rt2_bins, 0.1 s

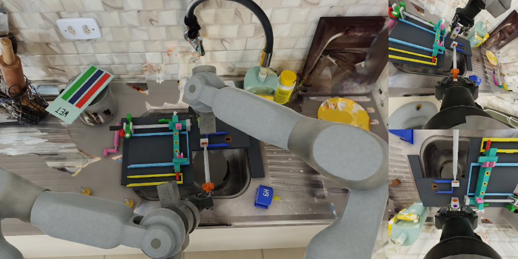R 638 -108 99, 33 0 -94, -1 100 0, 38. L 384 -114 95, 50 -39 -77, 2 -89 45, 15. Camera 126 -62 952, 48 -2 -88, -4 -100 0

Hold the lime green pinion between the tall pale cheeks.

0 128 128 128 128 128 128 255 130 128 128 128 128 128 255
